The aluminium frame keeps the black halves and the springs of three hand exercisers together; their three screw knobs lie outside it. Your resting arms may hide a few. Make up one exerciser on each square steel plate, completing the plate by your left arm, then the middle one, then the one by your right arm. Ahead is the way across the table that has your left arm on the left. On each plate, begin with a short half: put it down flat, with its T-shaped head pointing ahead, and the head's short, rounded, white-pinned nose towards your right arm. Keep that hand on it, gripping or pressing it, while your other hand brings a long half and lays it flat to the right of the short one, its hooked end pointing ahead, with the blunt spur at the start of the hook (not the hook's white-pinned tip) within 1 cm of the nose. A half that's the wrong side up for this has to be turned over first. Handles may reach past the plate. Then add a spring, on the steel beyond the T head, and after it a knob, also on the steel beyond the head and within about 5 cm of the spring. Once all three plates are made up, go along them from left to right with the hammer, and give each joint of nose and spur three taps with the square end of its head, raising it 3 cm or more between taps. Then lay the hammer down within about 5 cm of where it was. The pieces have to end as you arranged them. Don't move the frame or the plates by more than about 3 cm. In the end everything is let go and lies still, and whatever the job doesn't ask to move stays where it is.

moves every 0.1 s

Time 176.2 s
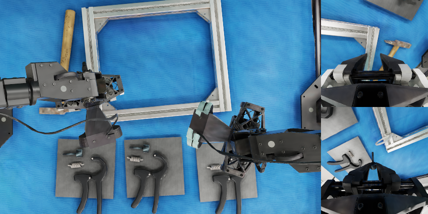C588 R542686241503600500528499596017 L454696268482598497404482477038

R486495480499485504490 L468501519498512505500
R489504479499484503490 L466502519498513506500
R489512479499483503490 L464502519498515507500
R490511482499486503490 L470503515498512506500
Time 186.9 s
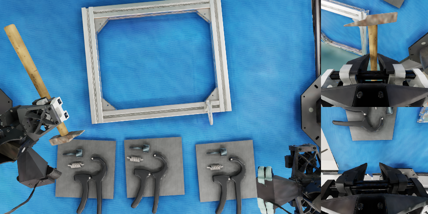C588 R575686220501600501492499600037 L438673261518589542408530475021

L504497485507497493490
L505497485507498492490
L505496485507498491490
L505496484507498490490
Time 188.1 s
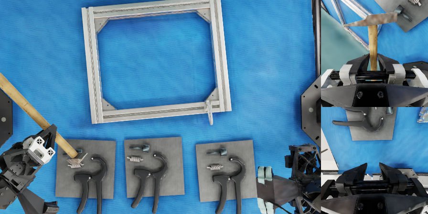C588 R575686220501600501492499600037 L439674246541567561431567473021

L504495484505502484490
L505495484504503483490
L504495483503503483490
L504495483503504482490
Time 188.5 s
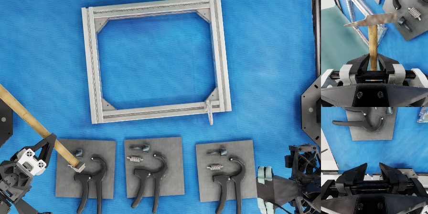C588 R575686220501600501492499600037 L439674241553556563445580476021

L504494483503504481490
L504495483502504481490
L504495483501505481490
L504494484500505481490
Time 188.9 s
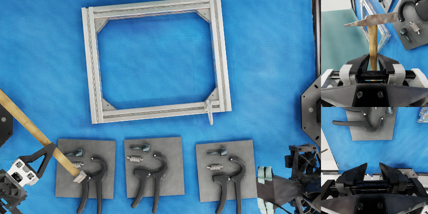C588 R575686220501600501492499600037 L440674236566543562463590477021

L503494485500505481490
L502494490500504487490
L502494491507504493490
L503493491512504496490
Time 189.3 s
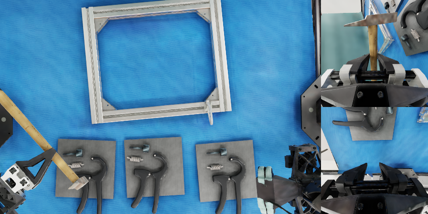C588 R575686220501600501492499600037 L440674234572532561473595482021

L502496493509503497490
L502499494504502497490
L502501495501502497490
L502499495500502497490
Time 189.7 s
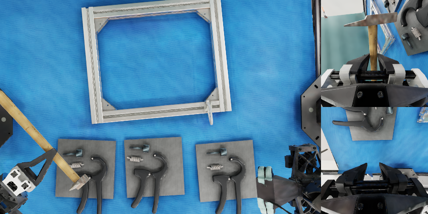C588 R575686220501600501492499600037 L440675234573528563473596488021

L502497495500502498490
L502496495
L502496495
L501496495
L501496495
L501496496
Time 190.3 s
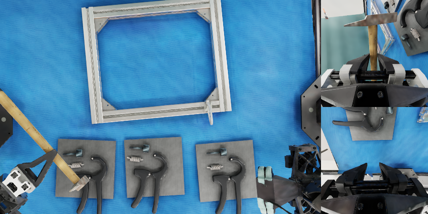C588 R575686220501600501492499600037 L440675233574528562473596489021

L501497497
L501498498
L501499498
hold
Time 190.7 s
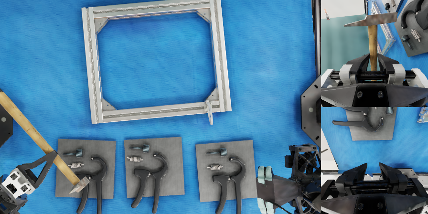C588 R575686220501600501492499600037 L441674233574527561474596489021

hold
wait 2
L500503500
L501506499
L501508498
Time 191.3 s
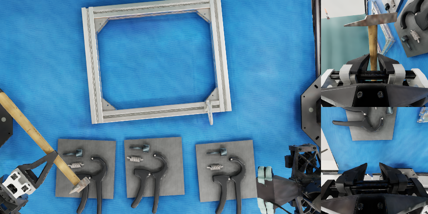C588 R575686220501600501492499600037 L441675233574527562475596489021

L501508498
L501505499
L500502499
hold
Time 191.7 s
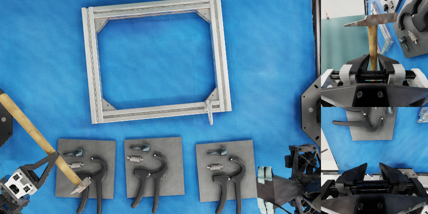C588 R575686220501600501492499600037 L441677232574527561475596489021

hold
L499506501
L499510504501500500490
L499518504
L498524504
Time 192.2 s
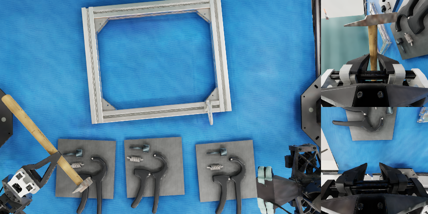C588 R575686220501600501492499600037 L441681232574526561476596488021

L498529503
L499533502
L499522503
L499511502
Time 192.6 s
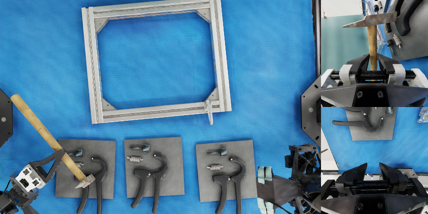C588 R575686220501600501492499600037 L441689232574525562478597488021

L499492502500501502490
L498477503
L499466501
L499461502499499500490
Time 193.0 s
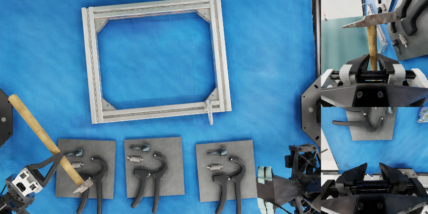C588 R575686220501600501492499600037 L441682231575527560475596488021

L498468502
L498476503
L498497504501499500490
L498513505502499500490
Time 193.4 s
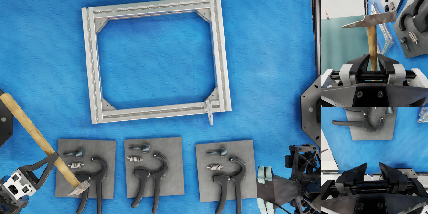C588 R575686220501600501492499600037 L441676232575527561475596488021

L498524505
L498528505
L499531503
L500533502501501501490
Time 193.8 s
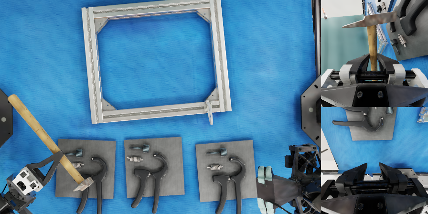C588 R575686220501600501492499600037 L441686232574526561476596488021

L499522503
L499511503
L498491504
L498477504
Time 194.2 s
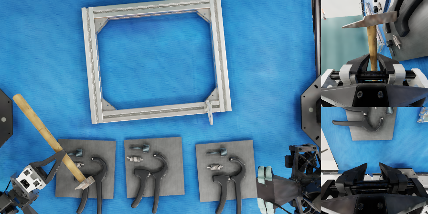C588 R575686220501600501492499600037 L441688232575526561476596488021

L498466502500500501490
L498460502498499499490
L498468503
L498476503
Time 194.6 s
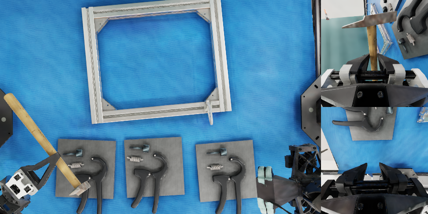C588 R575686220501600501492499600037 L441677232575527560475596487021

L498497504502499501490
L498513506503499501490
L498524505
L498528505
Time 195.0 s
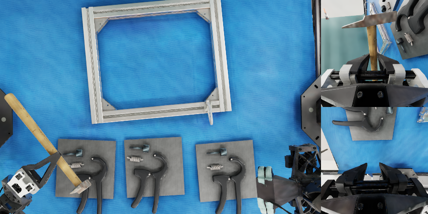C588 R575686220501600501492499600037 L441681232574527561476596488021

L499531503
L499533502
L499522503
L499510502
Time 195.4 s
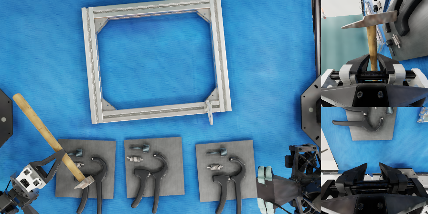C588 R575686220501600501492499600037 L441689232574525562477597488021

L499491502500501501490
L498477503
L499466502
L499460502499499500490
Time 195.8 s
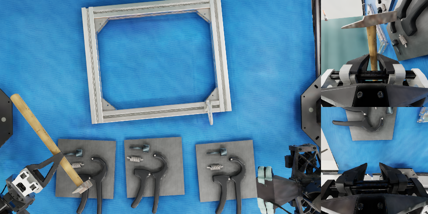C588 R575686220501600501492499600037 L441682231575527560475596488021

L503473505499502500490
L507487507499506499490
L520494508497512499490
L532495510495515499490
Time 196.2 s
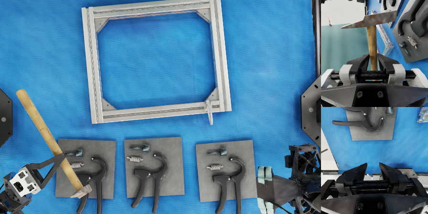C588 R575686220501600501492499600037 L446677232581528551475596488021

L539494509495512498490
L540493508496509498490
L539493506496507498490
L540495506497507498490
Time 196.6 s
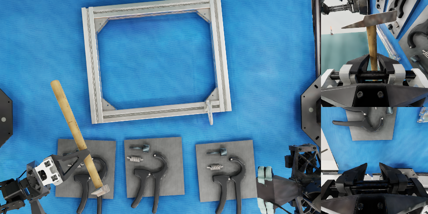C588 R575686220501600501492499600037 L460675234587529540474596486021

L542495506498507499490
L541496506499507499490
L541497505501507500490
L540497505502508500490
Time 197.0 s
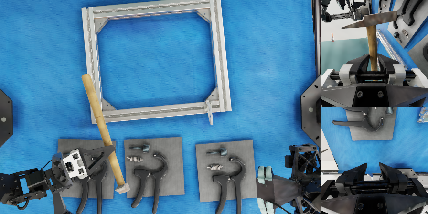C588 R575686220501600501492499600037 L473675236590529531473596488021

L537496504502507500490
L526496504501505500490
L522496502502506500490
L520496502502506500490
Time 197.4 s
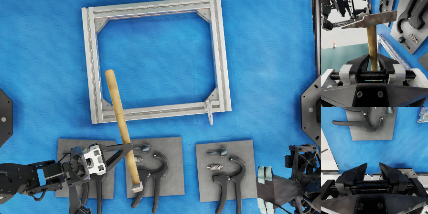C588 R575686220501600501492499600037 L482675237592529524471596493021

L519496504502506500490
L517495504501504500490
L514495503501504500490
L512495503501503500490
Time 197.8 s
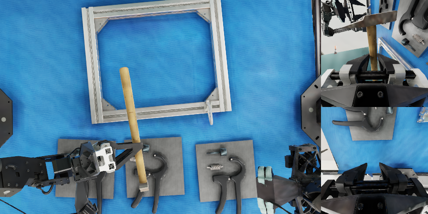C588 R575686220501600501492499600037 L487675237593530519470595497021

L509495503
L509497503501502500490
L510498504503502502490
L510499505503503503490
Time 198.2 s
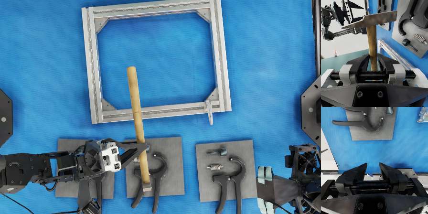C588 R575686220501600501492499600037 L489675238593532516468595500021

L508498505
L505495505
L504494503
L503494502
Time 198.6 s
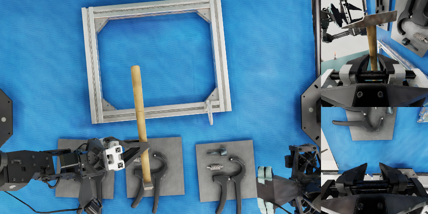C588 R575686220501600501492499600037 L490676238593534514465594503021

L503494504
L503494503
L503495503
L502496502
L501496501
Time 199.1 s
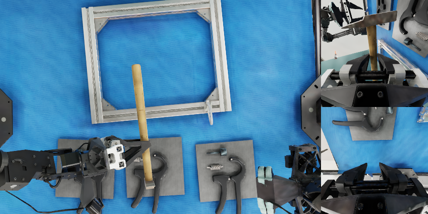C588 R575686220501600501492499600037 L491675239593534515466594503021

L500498500
L500497500
L500497500
L500497500
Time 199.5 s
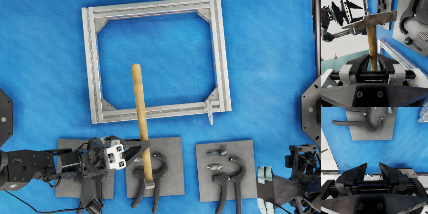C588 R575686220501600501492499600037 L491675239593533515466594502021

hold
hold
hold
L501503500502500499490
L502506500504501498490
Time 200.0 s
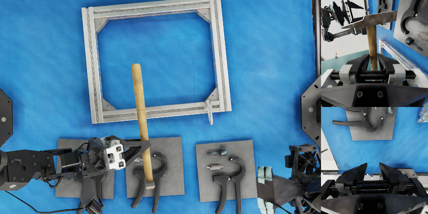C588 R575686220501600501492499600037 L491674239594532515467594503021

L503509500505501497490
L502513500504501497490
L501511501503500499490
L499509501
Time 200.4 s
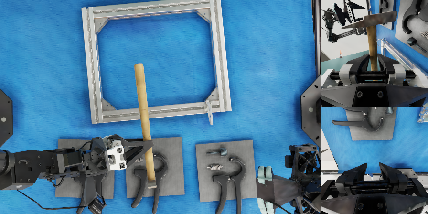C588 R575686220501600501492499600037 L492675239595527516471596507021

L498509500
L498507500
L498508500
L498506500
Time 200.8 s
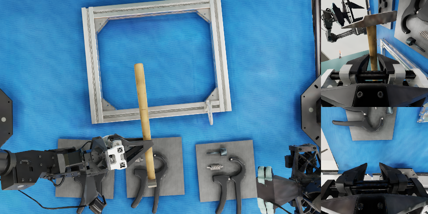C588 R575686220501600501492499600037 L492676239595528516471595507021

L498504499
L498503499
hold
L499502500
L499502500
hold
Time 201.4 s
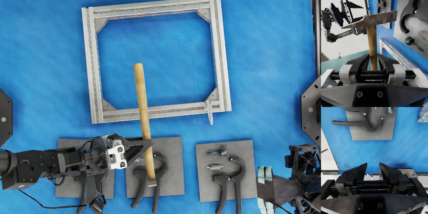C588 R575686220501600501492499600037 L492677239594528516470595508021

hold
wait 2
L500504500
L499509500
L499517500
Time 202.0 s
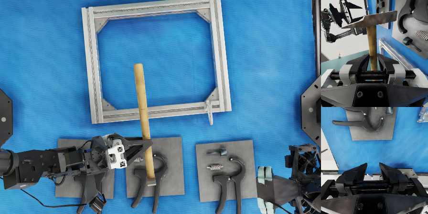C588 R575686220501600501492499600037 L492678239594528516470595508021

L500523500
L501529499
L503530498499501499490
L503519498
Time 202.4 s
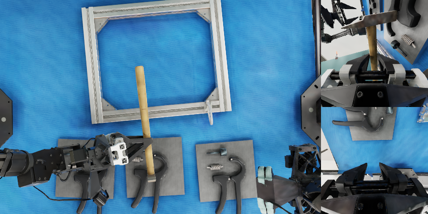C588 R575686220501600501492499600037 L492688240595528516471595507022

L503508499
L500491498
L499476498501501501490
L500462498500501499490
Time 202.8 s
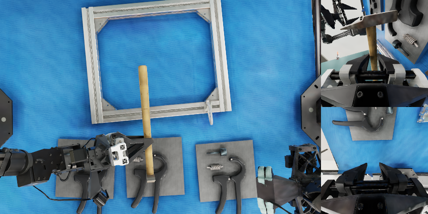C588 R575686220501600501492499600037 L492685240595528516470595509022

L502453498498500497490
L502460498
L502470499
L501494500499499500490
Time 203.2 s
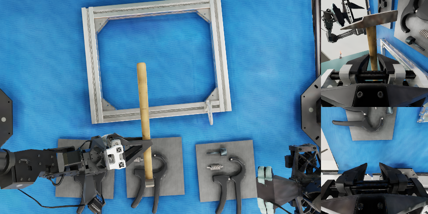C588 R575686220501600501492499600037 L492676240595528516471595508022

L500514500500499501490
L500524499
L500527499
L502528499
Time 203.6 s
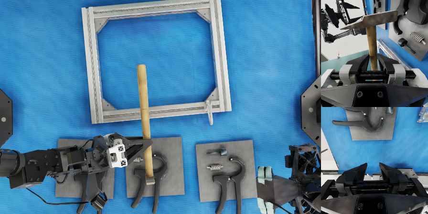C588 R575686220501600501492499600037 L492684239594528516470595508022

L503530499499501499490
L503520499
L503507499
L501490499
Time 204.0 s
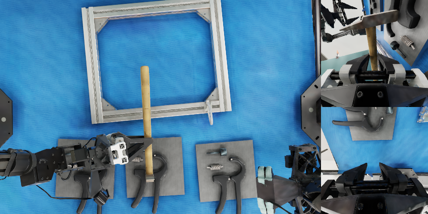C588 R575686220501600501492499600037 L492689240595527516472596507022

L499475499
L501461499500500499490
L503452499498499497490
L502461499498499497490
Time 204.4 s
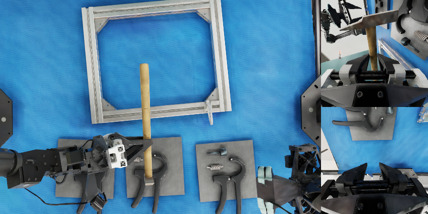C588 R575686220501600501492499600037 L492679240595528516471595509022

L502469498497500498490
L501493498498500499490
L500513499499500501490
L501524500
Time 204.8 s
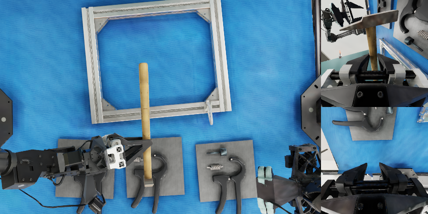C588 R575686220501600501492499600037 L492679239595528516470595508022

L500529499
L501529499
L503529499500500499490
L503519499
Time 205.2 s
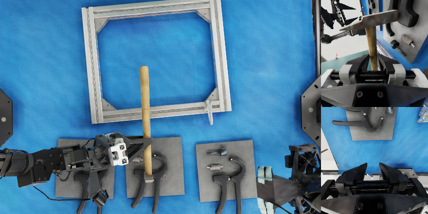C588 R575686220501600501492499600037 L492689240595528516470595508022

L503507498
L501489499
L499474499500501500490
L501461499
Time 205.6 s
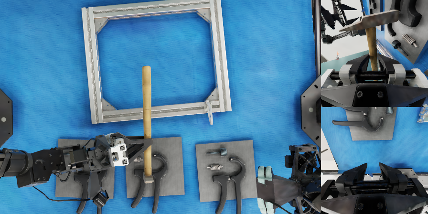C588 R575686220501600501492499600037 L492686239595528516470595509022

L503453499498500497490
L507469499499498498490
L513484499500496498490
L526489496501494497490
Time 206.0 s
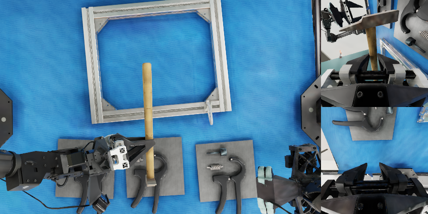C588 R575686220501600501492499600037 L494678239594527519471595509022

L536488493502492496490
L531490494501493497490
L533488494499493496490
L538488494499493495490
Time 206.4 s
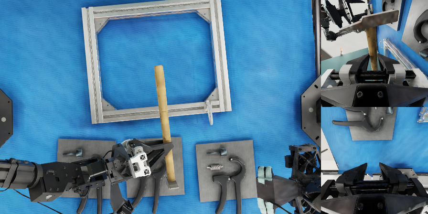C588 R575686220501600501492499600037 L505676238593524527472596510022

L543486494499492494490
L530488495499494496490
L530488495498494496490
L536487494498493495490
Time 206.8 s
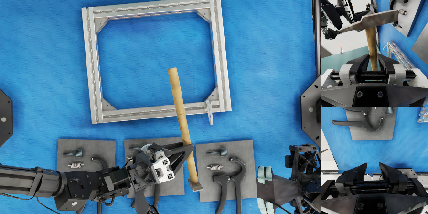C588 R575686220501600501492499600037 L516675237591522535474596508022

L541486493498493494490
L530487495498495495490
L526487496497495496490
L525487496497495497490
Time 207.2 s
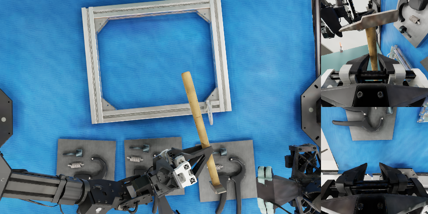C588 R575686220501600501492499600037 L525675235589520541476597506022

L524486496497495496490
L521486496497496496490
L518486496497497497490
L513486497498498497490
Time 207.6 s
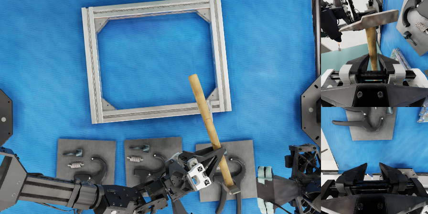C588 R575686220501600501492499600037 L532675235587520546476597503022

L510488497498499498490
L509491497499499499490
L510491497
L510493497499499499490
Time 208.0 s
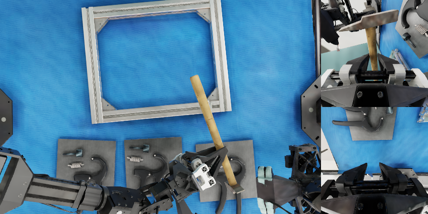C588 R575686220501600501492499600037 L534676235585522548474597502022

L509491498499499499490
L507489498
L506487498
L506485497499500497490
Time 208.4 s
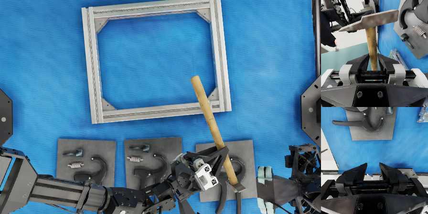C588 R575686220501600501492499600037 L534677235584523549473596502022

L506486497499501497490
L504488498
L502492499
L502492499
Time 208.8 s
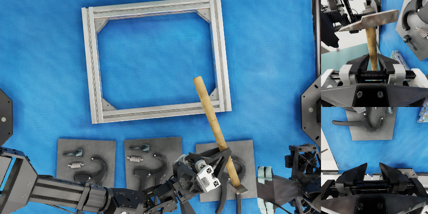C588 R575686220501600501492499600037 L535676234585522548474597502022

L501493499
L501494500
L500494501
L500494500
L500494500
